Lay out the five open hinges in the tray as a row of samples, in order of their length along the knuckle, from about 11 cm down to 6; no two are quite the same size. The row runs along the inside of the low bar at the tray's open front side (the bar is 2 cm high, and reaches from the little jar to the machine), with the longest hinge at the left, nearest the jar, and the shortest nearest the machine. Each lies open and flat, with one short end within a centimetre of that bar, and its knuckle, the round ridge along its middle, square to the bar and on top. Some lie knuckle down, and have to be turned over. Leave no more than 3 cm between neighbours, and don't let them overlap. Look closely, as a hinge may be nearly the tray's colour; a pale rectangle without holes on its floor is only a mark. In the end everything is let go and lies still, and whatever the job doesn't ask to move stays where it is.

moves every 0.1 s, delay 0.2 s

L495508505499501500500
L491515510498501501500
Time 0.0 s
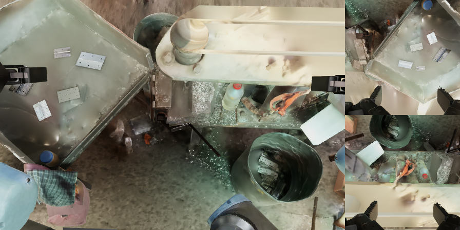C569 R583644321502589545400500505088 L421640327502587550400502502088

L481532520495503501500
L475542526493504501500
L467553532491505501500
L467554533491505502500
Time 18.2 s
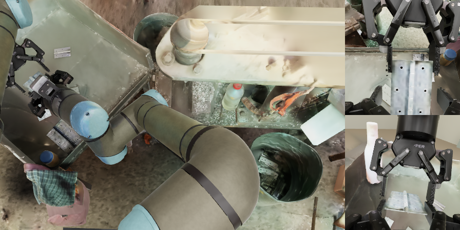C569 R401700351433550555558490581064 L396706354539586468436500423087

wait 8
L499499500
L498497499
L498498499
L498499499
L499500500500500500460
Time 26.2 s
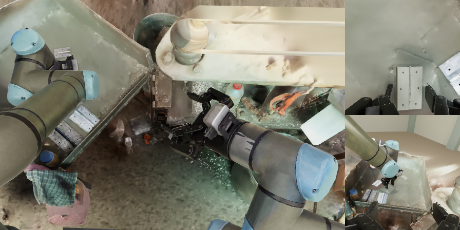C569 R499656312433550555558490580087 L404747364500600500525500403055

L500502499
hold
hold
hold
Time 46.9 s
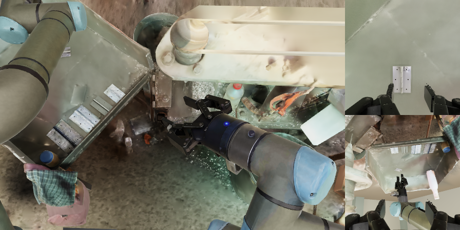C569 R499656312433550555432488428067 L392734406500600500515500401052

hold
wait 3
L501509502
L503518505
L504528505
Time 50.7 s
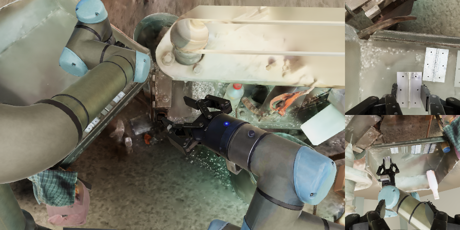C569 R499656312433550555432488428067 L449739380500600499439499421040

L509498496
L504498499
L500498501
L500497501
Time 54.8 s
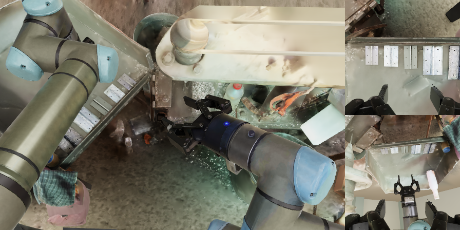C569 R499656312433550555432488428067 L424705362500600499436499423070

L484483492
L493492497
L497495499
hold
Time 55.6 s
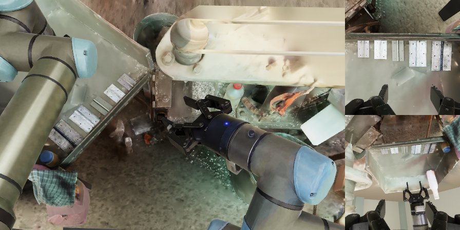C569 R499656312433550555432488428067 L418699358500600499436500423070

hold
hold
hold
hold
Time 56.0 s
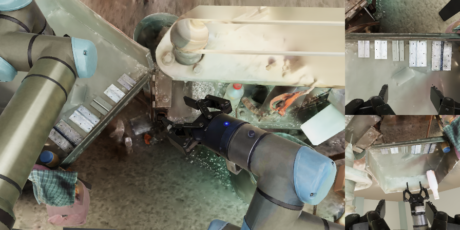C569 R499656312433550555432488428067 L418699358500600500436500423070

hold
hold
hold
hold
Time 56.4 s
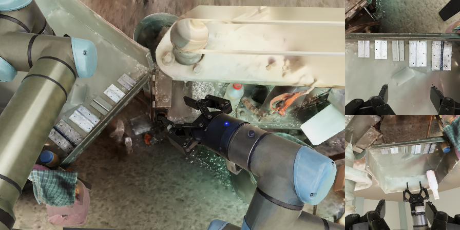C569 R499656312433550555432488428067 L418699358500600500436500423070

done
